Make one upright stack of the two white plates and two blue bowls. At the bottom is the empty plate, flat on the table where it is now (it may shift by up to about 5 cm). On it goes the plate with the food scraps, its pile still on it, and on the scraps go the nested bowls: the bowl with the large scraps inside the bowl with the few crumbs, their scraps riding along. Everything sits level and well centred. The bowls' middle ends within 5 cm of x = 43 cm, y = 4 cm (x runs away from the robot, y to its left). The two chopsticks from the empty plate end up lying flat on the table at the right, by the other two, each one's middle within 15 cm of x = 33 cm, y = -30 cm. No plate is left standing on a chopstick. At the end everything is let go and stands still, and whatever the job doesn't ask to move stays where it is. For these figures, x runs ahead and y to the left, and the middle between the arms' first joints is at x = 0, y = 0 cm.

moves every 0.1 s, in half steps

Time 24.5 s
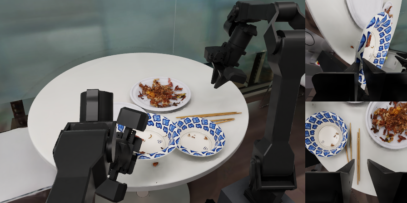C536 R552607415467594497486498599025 L490609342531572562531431566004

hold
hold
L505496507
L519490525500506500497
L537488547499512502497
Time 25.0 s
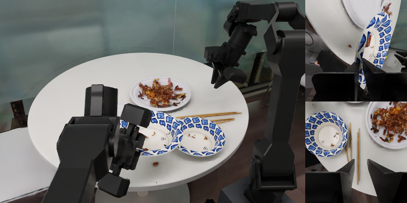C536 R552607415467594497486498599025 L493608345533572561533431564004

L558488568497518501497
L577494579497520501497
L596504582497522501497
L608514576496520503497
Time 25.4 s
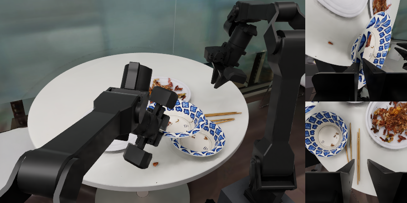C536 R552607415467594497486498599025 L510608360541574554543433560004

L609522564498518504497
L593524547499516502497
L558518528499508502497
L522508510
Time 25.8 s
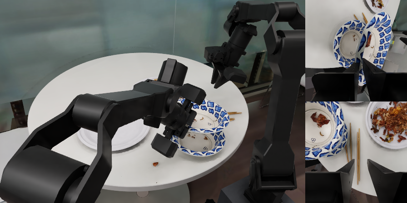C536 R552607415467594497486498599025 L526612368544575549550434556004

L504504500
hold
hold
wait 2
L499508502
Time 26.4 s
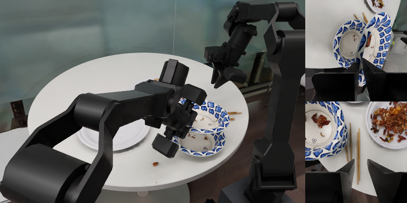C536 R552607415467594497486498599025 L526613368544575549550434557004

L499520502
L500528500
L500532500
L499530502
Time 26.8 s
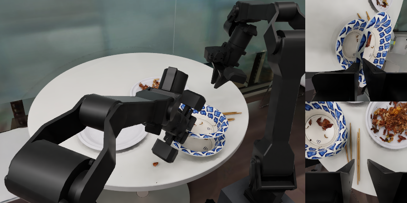C536 R552607415467594497486498599025 L526618368544575549549434557004

L499530502
L501526503
L500528500
L500528500
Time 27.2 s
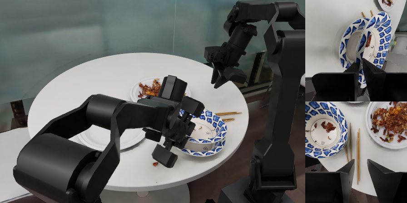C536 R552607415467594497486498599025 L526623368544575549549434557004

L499530502
L499532502
L500526500
L500524500500502500497
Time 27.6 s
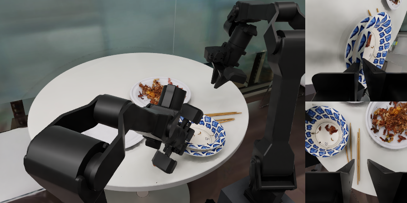C536 R552607415467594497486498599025 L526628368544575549549434557004

L499522502
L499514502501500498514
L500506500
L500502500500500500505
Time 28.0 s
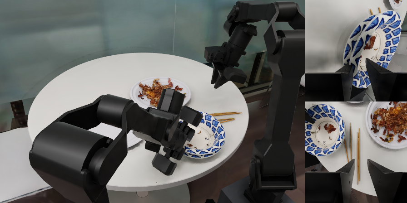C536 R552607415467594497486498599025 L526630369544574550549433556014

L502500501499500502489
L502500501499500502506
L501498503500500500506
L495496496500500500506
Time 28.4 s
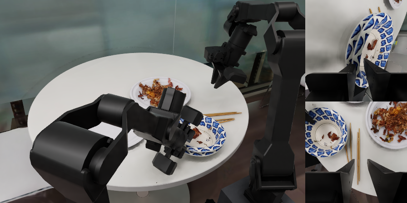C536 R552607415467594497486498599025 L526630369544575550550434556013

L491492491
L489492486
L490494489
L490496489
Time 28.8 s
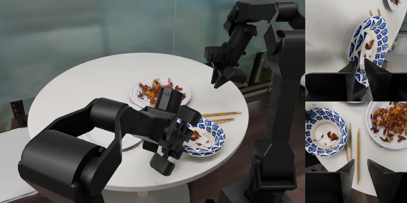C536 R552607415467594497486498599025 L524628367544575550549434556015

L492496489
L495498493
L494500495500500500507
L495500493500500500507
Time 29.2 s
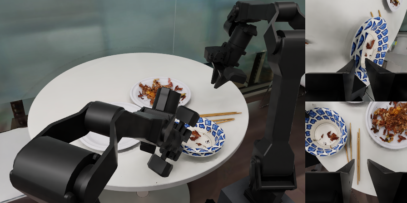C536 R552607415467594497486498599025 L523628365544575550549434556021

L493500492
L495498493
L495498493
L495498493
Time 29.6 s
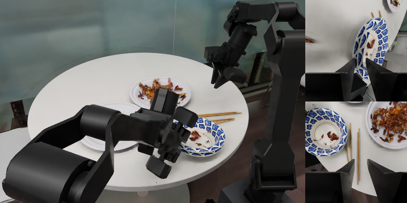C536 R552607415467594497486498599025 L522627364544575550549434556022

L495498493500500500513
L495498493500500500513
L495500493499500502505
L495498493
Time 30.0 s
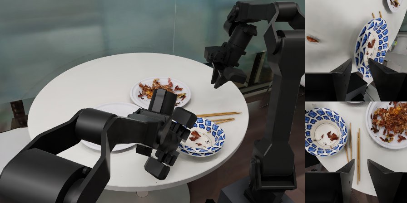C536 R552607415467594497486498599025 L521627363544575550549434557033

L494498495500500500508
L495498493500500500507
L495502496
hold
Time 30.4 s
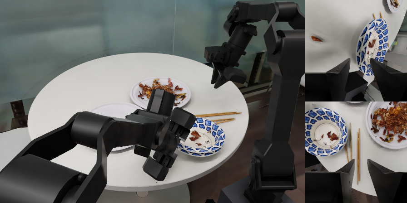C536 R552607415467594497486498599025 L520626362544575550549434557040

hold
hold
L505510504
L508520511
L507516508
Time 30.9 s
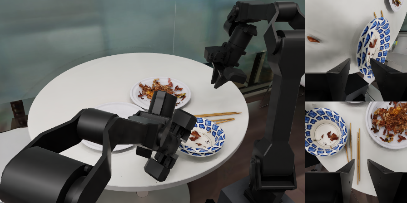C536 R552607415467594497486498599025 L521629363544575549550434556040

L509516509498500499495
L512518512498500499495
L515522516
L515522516
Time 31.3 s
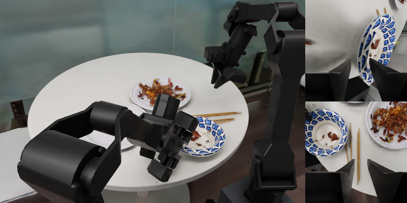C536 R552607415467594497486498599025 L523633365544575549549434557035

L510516511
L510514511500500500496
L511516514
L508512511
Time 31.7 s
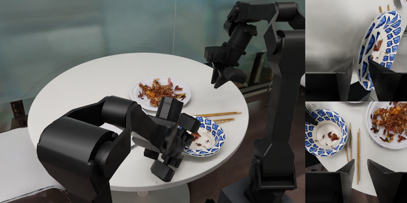C536 R552607415467594497486498599025 L525636367544575549550434557029

L504506506500500500494
L503502504500500500490
L503502504500500500491
L501502503500500500493
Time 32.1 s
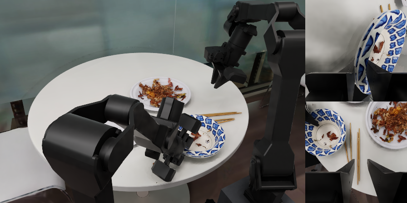C536 R552607415467594497486498599025 L526637368544575549550434557012

L502502501500500500493
L502504501
L501502503500500500492
L500500500500500500493
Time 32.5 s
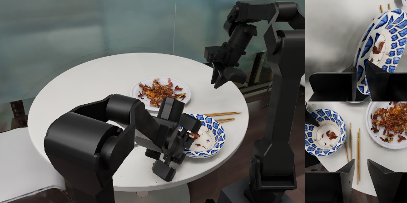C536 R552607415467594497486498599025 L526637368544575549550434556007

L500500500500500500494
L500500500500500500494
hold
L500498500
L500486500
L500474500
L500478500
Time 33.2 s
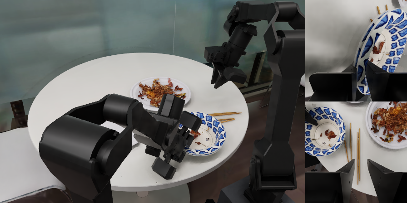C536 R552607415467594497486498599025 L526634368544576549550434557007

L500480500
L500474500
L500468500
L500468500
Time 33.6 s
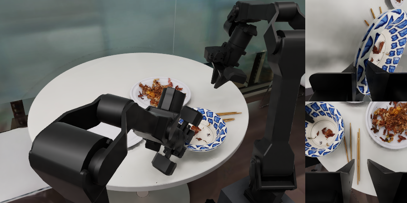C536 R552607415467594497486498599025 L526629368544576549550434557007

L500470500
L500470500
L500480500
L500490500
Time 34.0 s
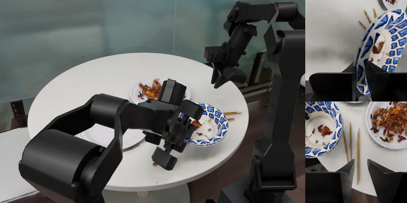C536 R552607415467594497486498599025 L526625368544576549550434557007

hold
hold
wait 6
L490500506500496500494
L458494522500486500494
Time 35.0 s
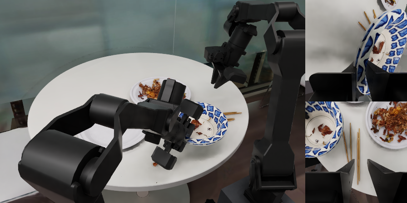C536 R552607415467594497486498599025 L524624369543575550549434557007

L416486540500472500494
L375480551500458500494
L344474551500450500494
L319470539500444500494
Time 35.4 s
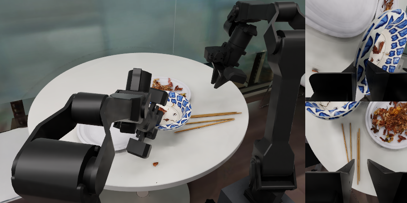C536 R552607415467594497486498599025 L498620379527575560530434569007

L303468523500440500494
L299468503500438500494
L307468482502440501494
L328472466500446500494
